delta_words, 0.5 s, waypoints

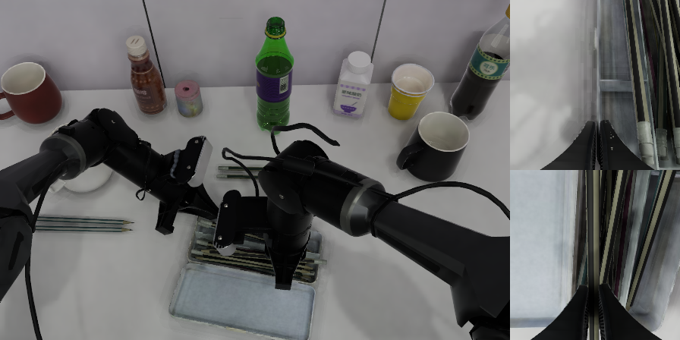R 31 648 275, -3 100 0, 10 1 99, 6. L -81 684 367, 65 75 -15, -20 -2 -98, 2. Camera 713, -1 84 55, 100 1 0

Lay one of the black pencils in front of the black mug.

R right 183 down 7 away 63 tipaway 14 ccw 3 tipright 1 close 6 L right 0 close 2
